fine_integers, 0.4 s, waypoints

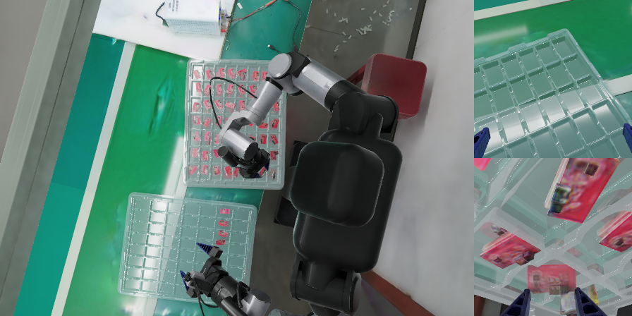R 171 -22 45, -36 21 -91, -50 -86 0, 35. L 343 314 229, 79 -23 -56, -26 -96 1, 103. Camera 262 7 1360, 1 -4 -100, -97 -25 0
17116,-2175,4487,-28582,7729,6319,3524,34327,31354,22851,26415,-3454,13912,10340

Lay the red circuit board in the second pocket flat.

17164,-2082,4677,-29397,6109,4999,2847,34327,31354,22851,26415,-3454,13912,10340
